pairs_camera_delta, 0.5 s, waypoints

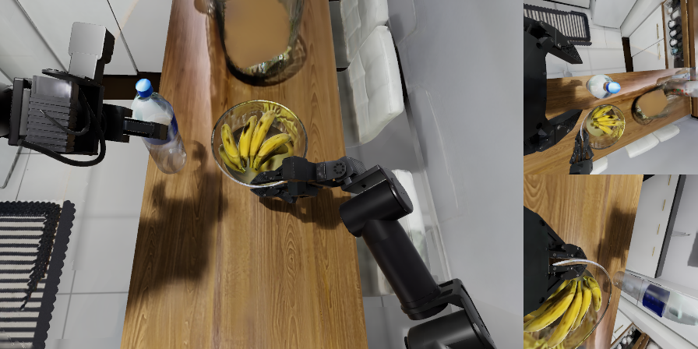R -12 30 851, -77 14 62, -2 -98 20, 12. L -242 -88 657, 4 -5 100, 99 15 -3, 103. Camera 859, 4 -40 -92

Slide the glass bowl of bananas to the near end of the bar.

R: position x=+2 y=+17 z=-7 grip=-7 | L: position x=+0 y=+0 z=+0 rotation rx=+0.1 ry=-0.1 rz=+0.0 grip=-1
